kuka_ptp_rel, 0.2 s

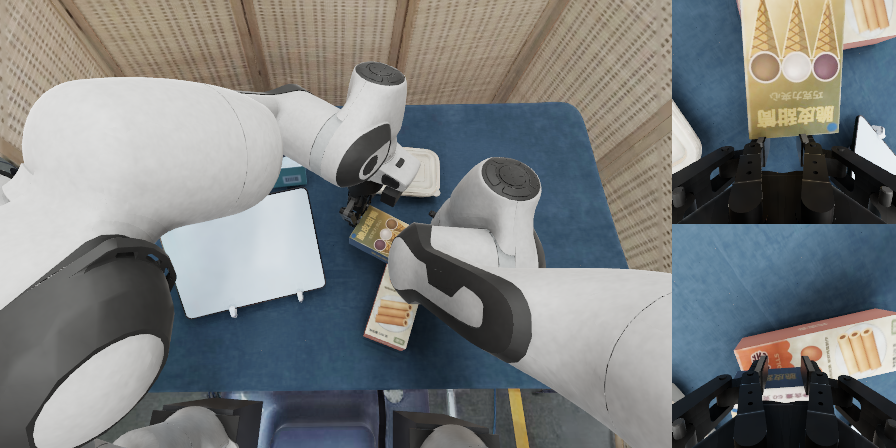R joints 8 -11 1 -161 9 149 76, 360 -186 112, -3 7 -100, -87 49 6, 34. L joints -12 21 -20 -117 3 126 39, 455 -46 112, -21 3 -98, -87 46 20, 28. Camera 137 -19 826, 38 2 -92, 6 -100 0

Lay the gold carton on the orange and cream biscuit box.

R: PTP_REL {A1 -1.08, A2 -0.20, A3 -2.13, A4 -1.33, A5 -0.64, A6 0.72, A7 -6.64}
L: PTP_REL {A1 -1.32, A2 -0.56, A3 -0.37, A4 -1.80, A5 -1.45, A6 2.01, A7 -4.58}
L: GRIP(27.7)
